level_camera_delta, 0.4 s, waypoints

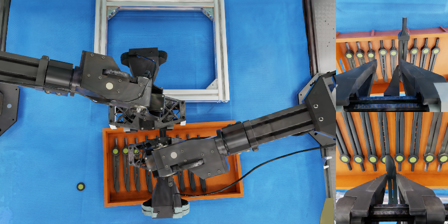R 22 712 46, 3 99 13, -100 3 -3, 12. L -11 664 103, 6 100 -6, 100 -5 5, 30. Camera 787, 4 98 19, 100 -4 0

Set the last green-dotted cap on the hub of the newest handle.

R581496460499497501488 L458502468512550499501
